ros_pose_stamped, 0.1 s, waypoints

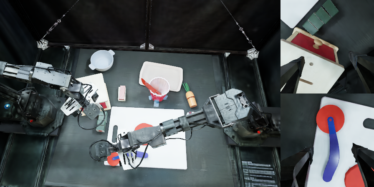R -168 77 77, -6 24 -97, 97 23 -1, 60. L 4 235 152, -1 -9 -100, -75 65 -6, 69. Camera -310 3 958, 43 2 -90, 5 -100 1
right_pose: {position: {x: -0.1679, y: 0.0769, z: 0.0766}, orientation: {x: -0.617, y: -0.777, z: -0.073, w: 0.099}}
right_gripper: {position: 0.0603}
left_pose: {position: {x: 0.0040, y: 0.2352, z: 0.1515}, orientation: {x: 0.414, y: -0.909, z: 0.042, w: 0.022}}
left_gripper: {position: 0.0692}

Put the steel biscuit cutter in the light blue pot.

right_pose: {position: {x: -0.1682, y: 0.0767, z: 0.0769}, orientation: {x: -0.617, y: -0.777, z: -0.073, w: 0.098}}
right_gripper: {position: 0.0601}
left_pose: {position: {x: 0.0062, y: 0.2014, z: 0.1521}, orientation: {x: 0.445, y: -0.893, z: 0.061, w: 0.033}}
